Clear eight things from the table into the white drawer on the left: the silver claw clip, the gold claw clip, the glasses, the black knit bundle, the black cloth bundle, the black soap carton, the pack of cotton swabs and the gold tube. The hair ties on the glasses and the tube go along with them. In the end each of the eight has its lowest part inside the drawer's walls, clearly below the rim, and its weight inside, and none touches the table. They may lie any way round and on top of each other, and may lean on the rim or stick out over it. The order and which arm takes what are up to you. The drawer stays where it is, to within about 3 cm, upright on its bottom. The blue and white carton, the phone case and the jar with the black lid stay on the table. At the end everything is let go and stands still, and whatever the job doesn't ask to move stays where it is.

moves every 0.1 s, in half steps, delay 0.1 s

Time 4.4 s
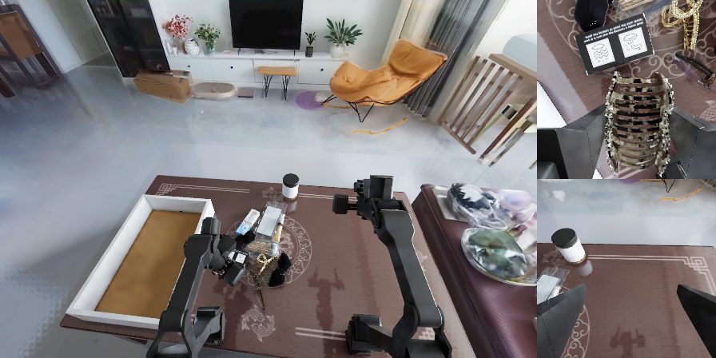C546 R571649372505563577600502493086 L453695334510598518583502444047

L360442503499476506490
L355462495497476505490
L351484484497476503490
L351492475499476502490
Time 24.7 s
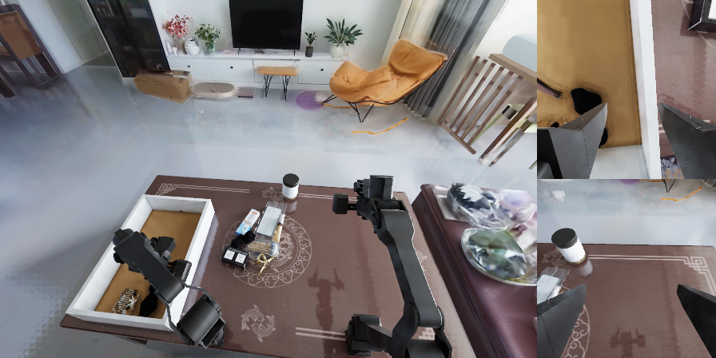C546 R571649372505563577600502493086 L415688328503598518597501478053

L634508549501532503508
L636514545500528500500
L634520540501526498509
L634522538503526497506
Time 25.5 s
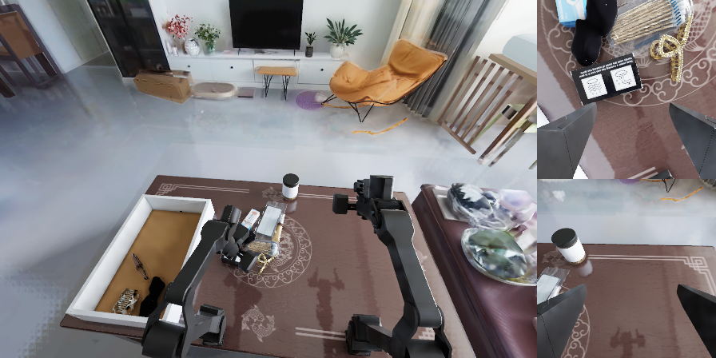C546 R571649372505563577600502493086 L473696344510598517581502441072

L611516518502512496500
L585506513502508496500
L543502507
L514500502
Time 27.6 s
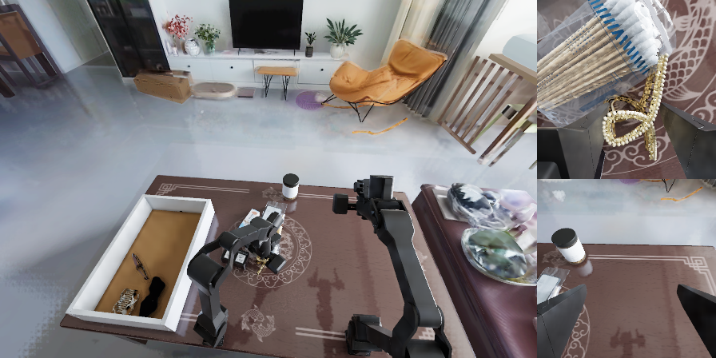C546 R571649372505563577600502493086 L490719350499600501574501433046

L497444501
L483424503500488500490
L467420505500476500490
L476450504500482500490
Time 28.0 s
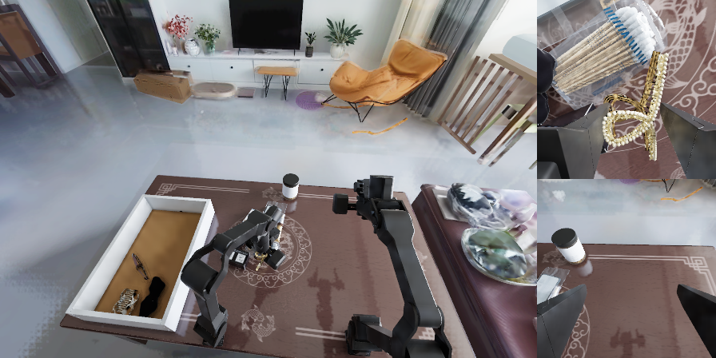C546 R571649372505563577600502493086 L487706350499600501579501438046

L493484501500494500490
hold
hold
hold
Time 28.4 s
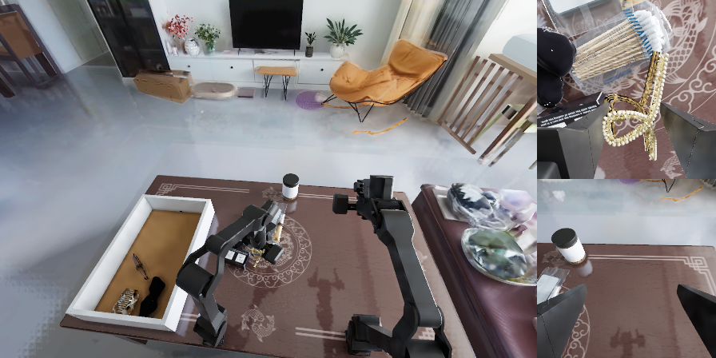C546 R571649372505563577600502493086 L486704351499600501581501441046

hold
L474480503500486500490
L452460509501472498490
L415436518503448497490
L393424521506430496490
L381424524508418497490
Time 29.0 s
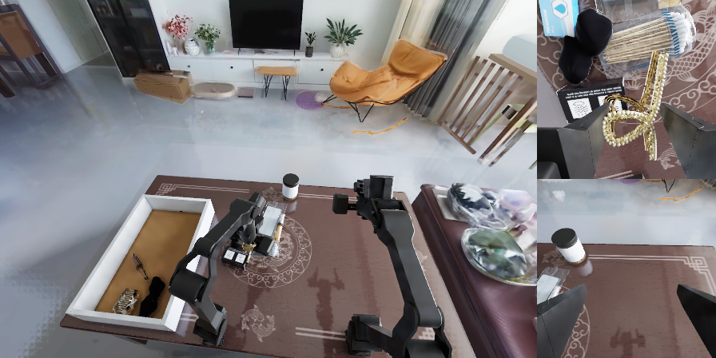C546 R571649372505563577600502493086 L474695353500600502593501462046

L384430521506418496490
L387438520507416494490
L391444522509416495490
L391450522509416495490
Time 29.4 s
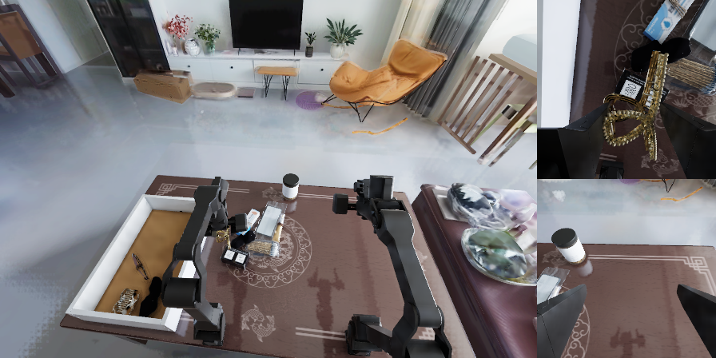C546 R571649372505563577600502493086 L448680359499600508596499527046

L391452522509416495490
L389462521507416494490
L386470522507416494490
L383494525505416494490
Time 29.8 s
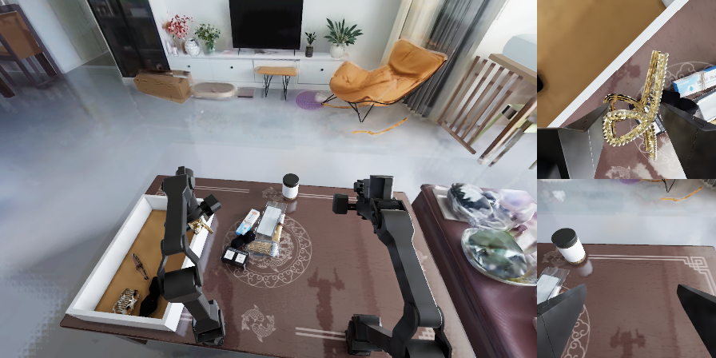C546 R571649372505563577600502493086 L429673363496599510571495571046

L383512525503418493490
L404558522500420491490
L422592517498422490490
L453626511494428489490
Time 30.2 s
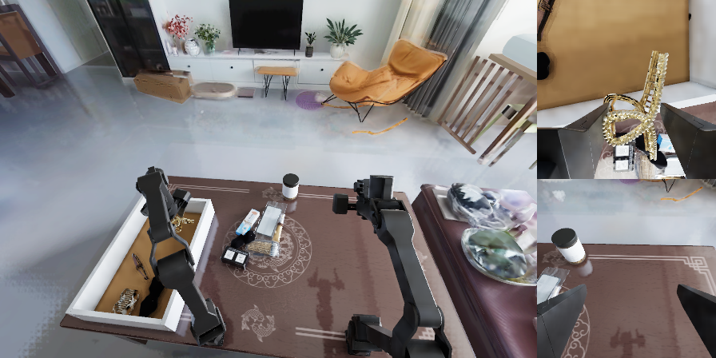C546 R571649372505563577600502493086 L408680367495600508521493598046

L472638507492432488490
L489624504493452490490
L495602502494468493490
L498572504497486497490
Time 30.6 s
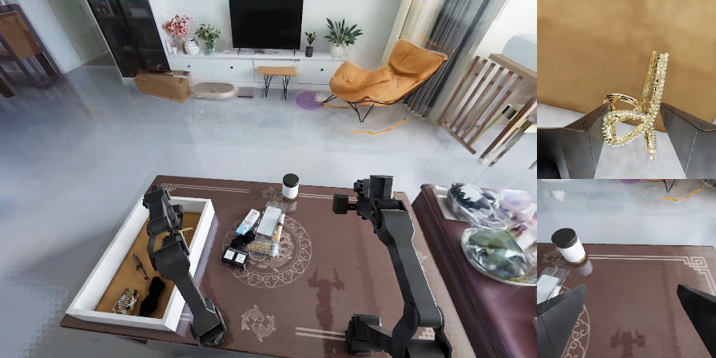C546 R571649372505563577600502493086 L403705368499600501480499598045

L499554502
L499538502498500499490
L500534500
L501522503500500500525
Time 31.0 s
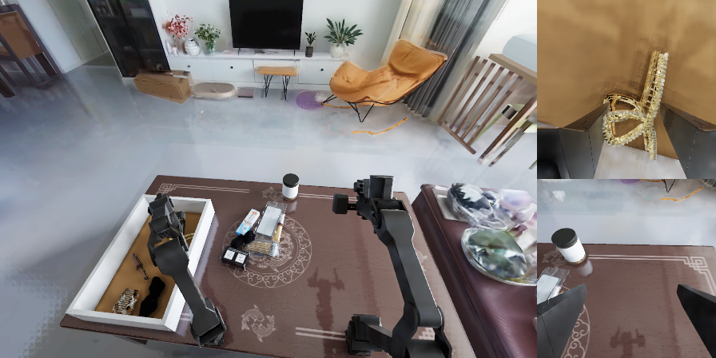C546 R571649372505563577600502493086 L403716368500600498476502597045

L502512501500500500525
L499502502500500500524
L500500500500500500505
hold
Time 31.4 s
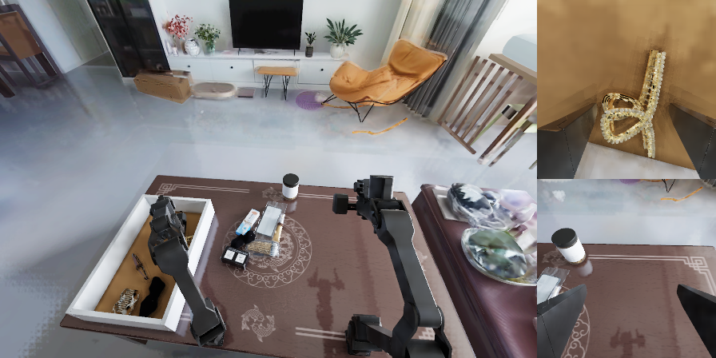C546 R571649372505563577600502493086 L403718368500600499476501597068

hold
hold
hold
L500476500
L503450499
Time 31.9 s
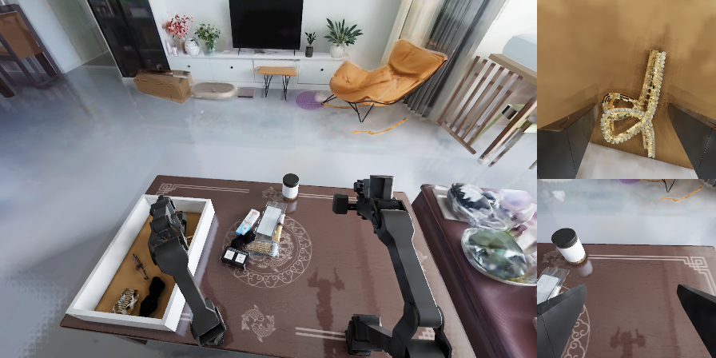C546 R571649372505563577600502493086 L403717368500600499476501597069

L516408494
L529378489
L563380483500516500500
L593396475500530500500
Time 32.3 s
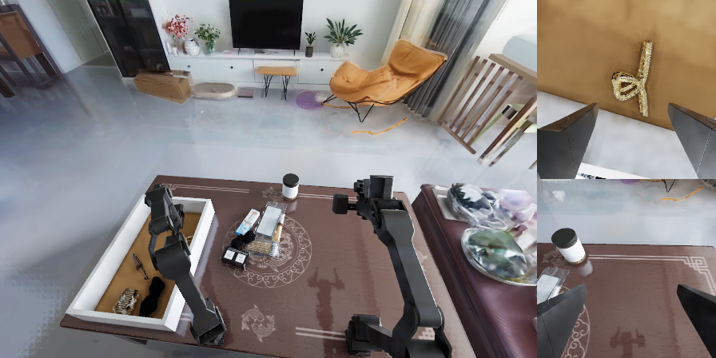C546 R571649372505563577600502493086 L407698367500600499477501597069

L623444468500540500506
L638478463500542500506
L646516462500540500510
L643530462501536498506
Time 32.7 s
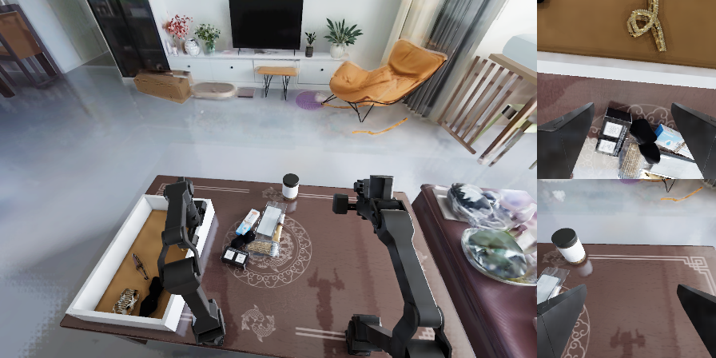C546 R571649372505563577600502493086 L431688360500600499504501600078

L644544465501532498507
L644548465501528498500
L617536470498520499500
L591522476498512499500
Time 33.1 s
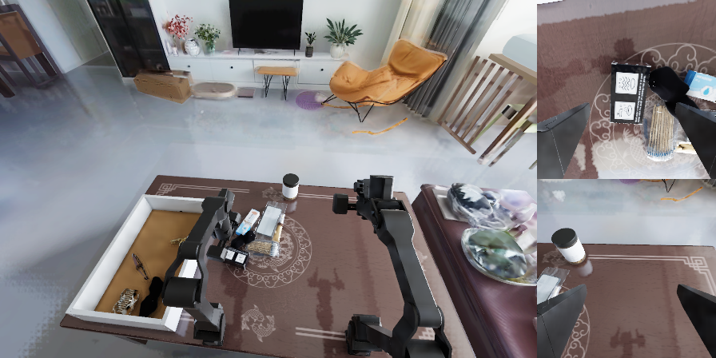C546 R571649372505563577600502493086 L462697352500600500526500597085

L545508488
L516504494
hold
hold
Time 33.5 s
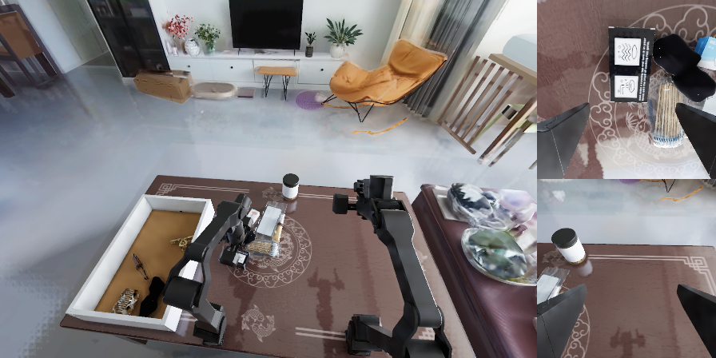C546 R571649372505563577600502493086 L467698350500600499528501596085

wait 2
L490528502500504500489
L480554504500506500490
L483576503
L494578504
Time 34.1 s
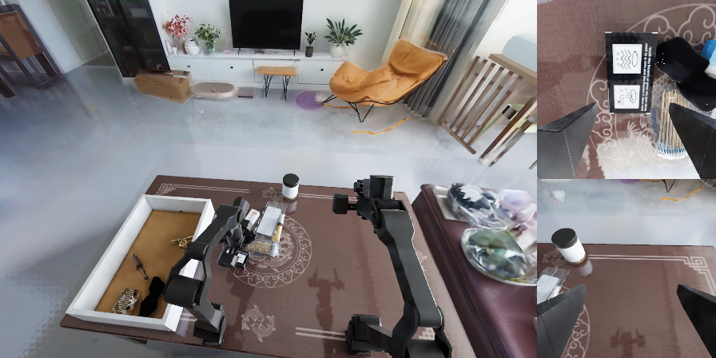C546 R571649372505563577600502493086 L465704351500600499531501595074

L500566500
L500552500
L500536500500500500487
L500528500500500500487
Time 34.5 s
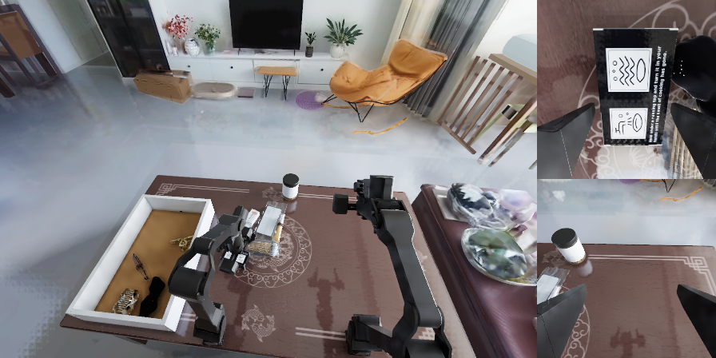C546 R571649372505563577600502493086 L465717351500600499531501595064

L500514500500500500460
L500506500500500500460
L500502500500500500460
L500502500500500500460
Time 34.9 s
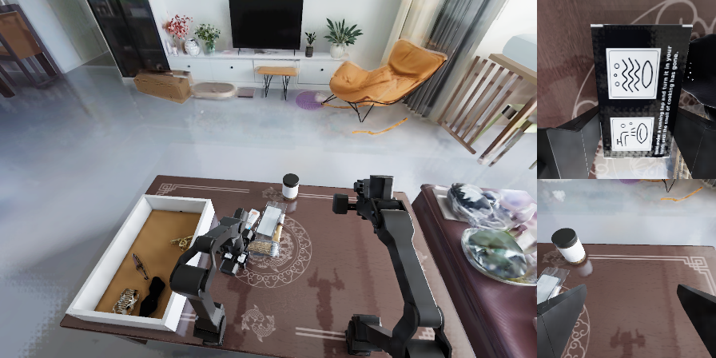C546 R571649372505563577600502493086 L465719351500600499531501595053

L500500500500500500460
L501500498500500500460
L501474498
L500448500
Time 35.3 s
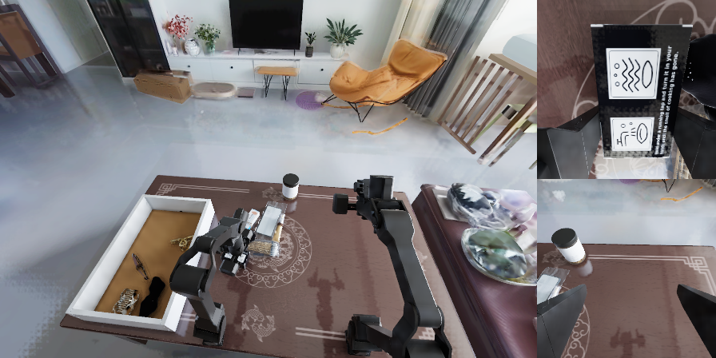C546 R571649372505563577600502493086 L465718351500600500531500595053

L500424500
L499416497502498501490
L499446497
L500482500
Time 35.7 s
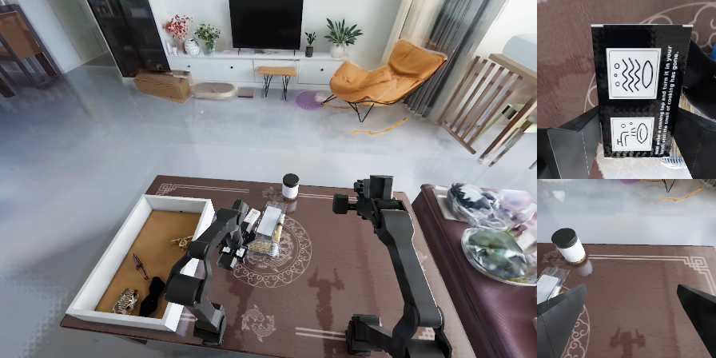C546 R571649372505563577600502493086 L465705351500600500531501595053

hold
hold
hold
L496474498501498498490
L493448497
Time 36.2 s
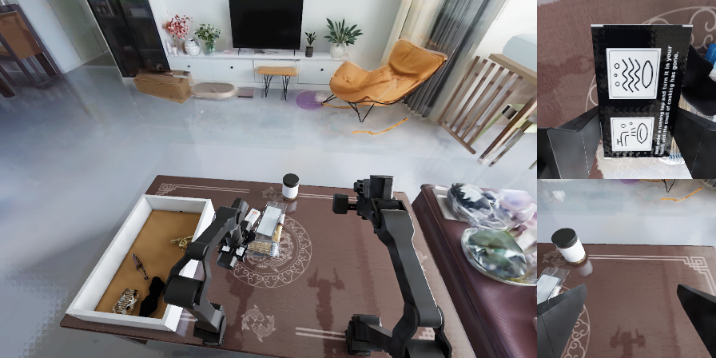C546 R571649372505563577600502493086 L465704351500600500530500595053

L458428491504496500490
L425426485506494501490
L397426481510494502490
L385428478511492505490
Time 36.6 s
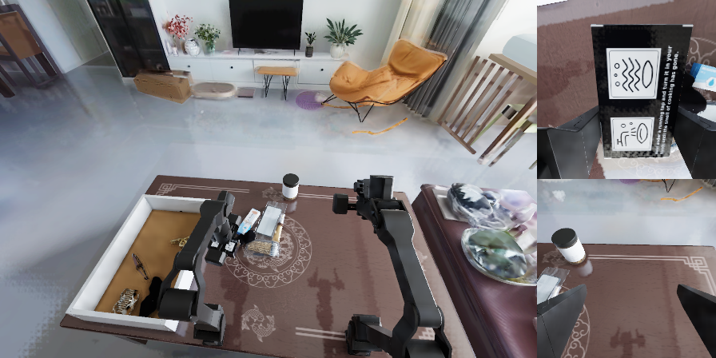C546 R571649372505563577600502493086 L452689349500600504526496597053

L378430477510490507490
L377432476507492508490
L375442475503492508490
L373450474501490507490
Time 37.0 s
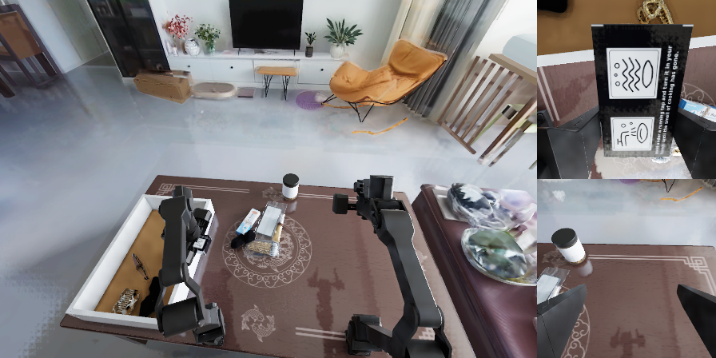C546 R571649372505563577600502493086 L430677345496600509521492597053

L393484479500492504490
L411516483498494504490
L441572490494494499490
L457608493493494497490
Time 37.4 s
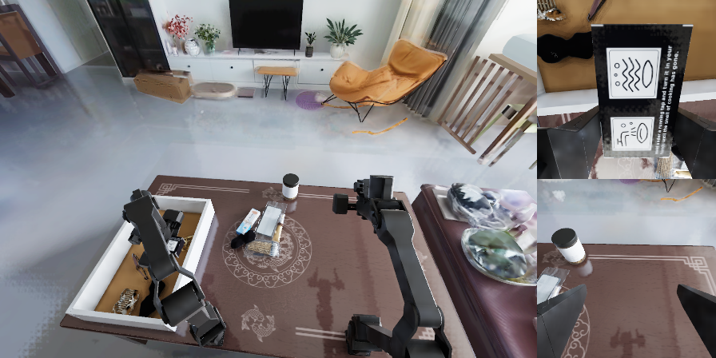C546 R571649372505563577600502493086 L408678341493600507515494599053

L478630499491494491490
L487630499491494491490
L497612501494496495490
L497592501495498496490
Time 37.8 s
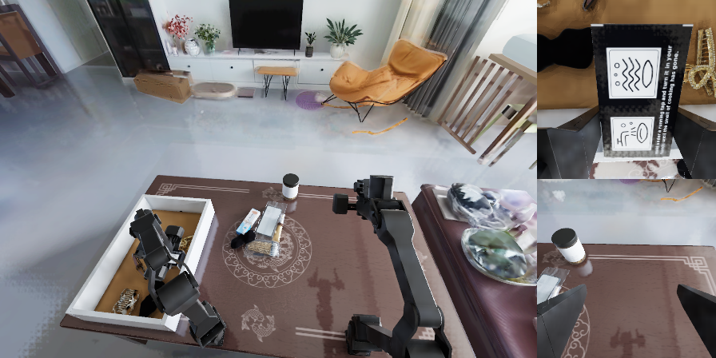C546 R571649372505563577600502493086 L406701340498600501512499599053

L499566502
L501550503
L499538502498498499490
L500534500
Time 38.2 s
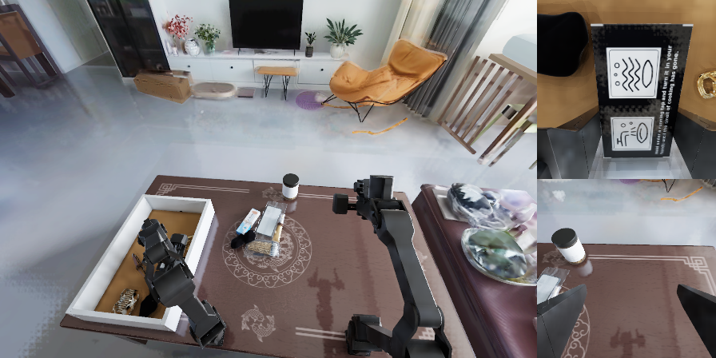C546 R571649372505563577600502493086 L406715340500600499511501599053

L500520500498500499525
L501512498500500500525
L499502502502500501524
hold
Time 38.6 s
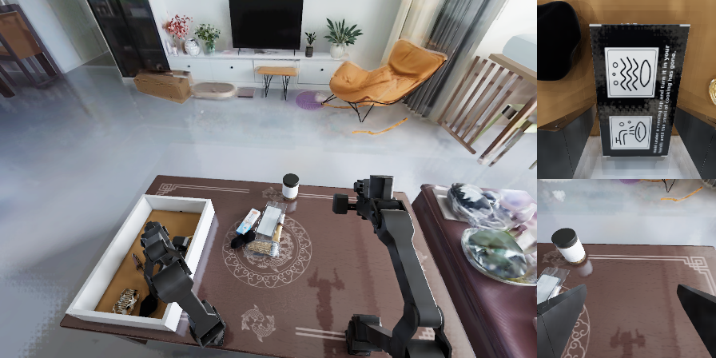C546 R571649372505563577600502493086 L406718340500600499511501599079

hold
hold
hold
L500478500
L502458501
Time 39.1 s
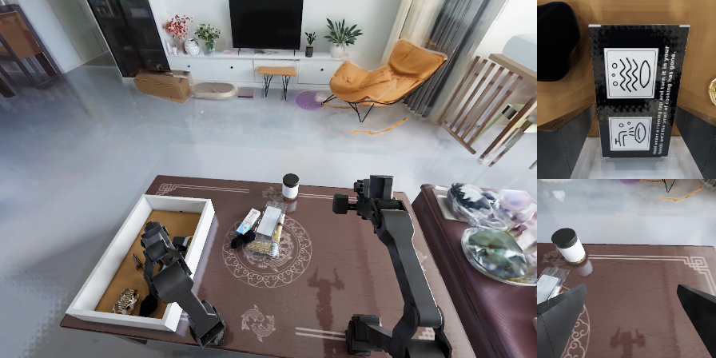C546 R571649372505563577600502493086 L406717341500600500511500599076

L506420501
L510390502
L520390509500528500500
L535406514500556500500
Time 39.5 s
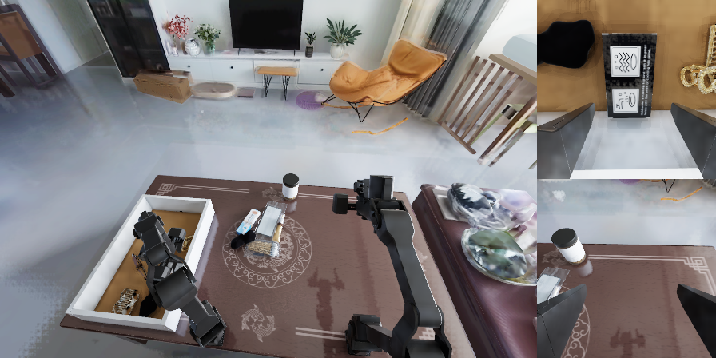C546 R571649372505563577600502493086 L408698341500600499515501599076

L544436520504574502500
L548458520504578502500
L547480522502580501500
L546486524503582503500
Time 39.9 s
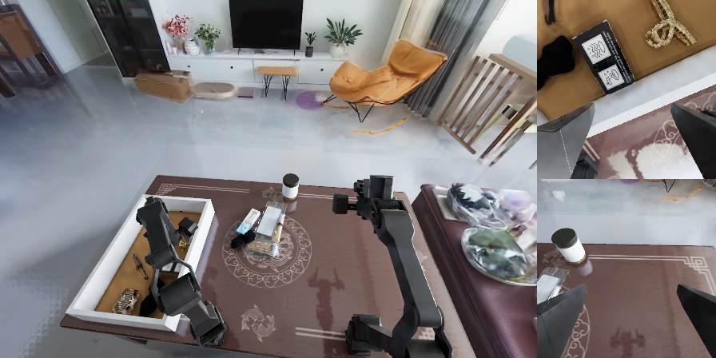C546 R571649372505563577600502493086 L415689345500600501558499581076

L553492524503580503500
L558496527503580503500
L565504530504580502500
L567508531504580502500
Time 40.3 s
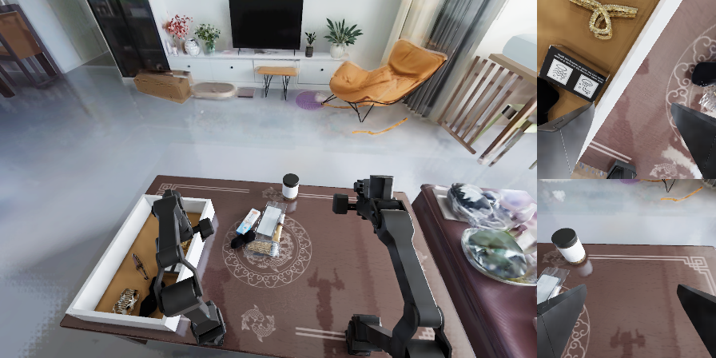C546 R571649372505563577600502493086 L426687350500600504593498537076

L571514533504580502496
L571516533503580503500
L574522534503580503500
L576524535505580503500
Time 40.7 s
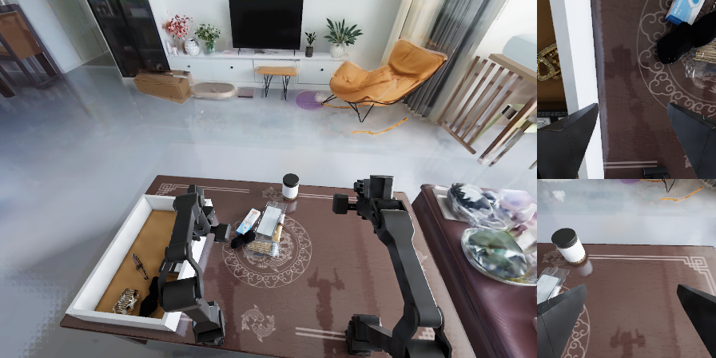C546 R571649372505563577600502493086 L442690358503600507597499475073

L583530536505580503500
L589532541505580503500
L580530537504562502500
L567524531502544501500
